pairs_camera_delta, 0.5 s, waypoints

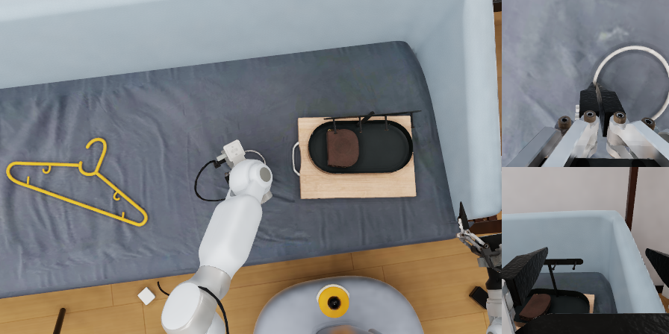R 502 69 1105, -16 -97 17, 99 -15 9, 97. L -37 11 1468, -13 -6 99, 88 -47 9, 3. Camera 1459, 0 -17 -99

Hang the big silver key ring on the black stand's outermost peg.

L: position x=+11 y=-4 z=-42 rotation rx=+0.3 ry=+0.3 rz=+0.0 grip=-3
